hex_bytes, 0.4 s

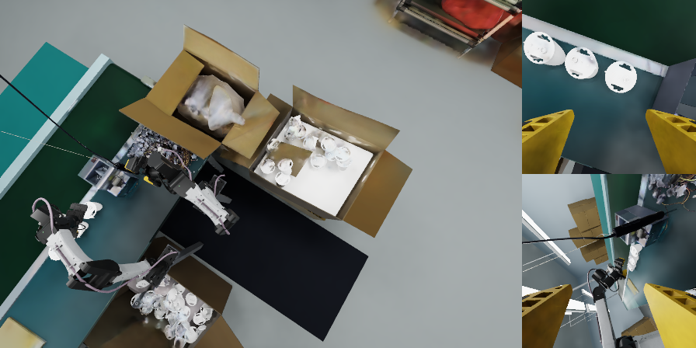R -504 918 152, -95 31 3, 28 90 -34, 93. L -859 1085 -43, -40 92 7, 21 1 98, 93. Camera 1267, 0 99 16, 100 0 0

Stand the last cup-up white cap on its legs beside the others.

done
